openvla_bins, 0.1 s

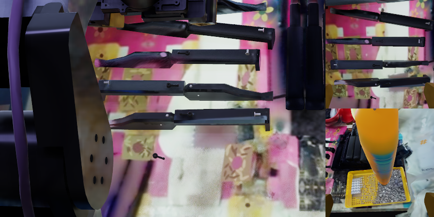R 322 -23 442, 20 -37 91, 98 1 -21, 93. L -4 -113 759, 22 27 94, 97 1 -23, 92. Camera 714, -18 -56 -81

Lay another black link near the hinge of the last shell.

128 128 128 128 128 128 255 128 128 128 127 128 128 255
